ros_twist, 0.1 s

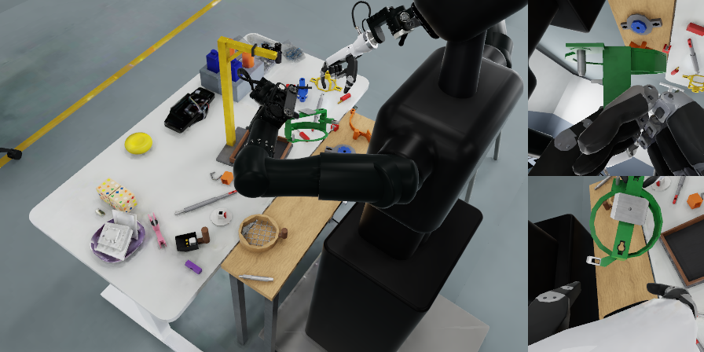R 340 -135 289, -20 68 -71, 95 -4 -31, 68, tips -14 101 193, -13 191 200, -26 128 150, -48 134 143, -69 139 137. L 369 18 272, -39 -80 -46, 89 -22 -39, 22, tips 57 134 191, 60 179 201, 60 135 146, 80 139 136, 101 145 128. Camera -145 775 1143, 40 -48 -78, -77 -64 0

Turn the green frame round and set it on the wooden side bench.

right_twist: {linear: {x: 0.017, y: 0.059, z: 0.036}, angular: {x: 0.06, y: 0.04, z: -0.08}}
right_gripper: {position: 0.065}
right_thumb: {thumb_x: 0.000, thumb_y: 0.000, thumb_z: 0.000}
right_index: {index_x: 0.000, index_y: 0.000, index_z: 0.000}
right_middle: {middle_x: 0.000, middle_y: 0.000, middle_z: 0.000}
right_ring: {ring_x: 0.000, ring_y: 0.000, ring_z: 0.000}
right_little: {little_x: 0.000, little_y: 0.000, little_z: 0.000}
left_twist: {linear: {x: 0.000, y: 0.000, z: 0.000}, angular: {x: 0.00, y: 0.00, z: 0.00}}
left_gripper: {position: 0.000}
left_thumb: {thumb_x: 0.000, thumb_y: 0.000, thumb_z: 0.000}
left_index: {index_x: 0.000, index_y: 0.000, index_z: 0.000}
left_middle: {middle_x: 0.000, middle_y: 0.000, middle_z: 0.000}
left_ring: {ring_x: 0.000, ring_y: 0.000, ring_z: 0.000}
left_little: {little_x: 0.000, little_y: 0.000, little_z: 0.000}
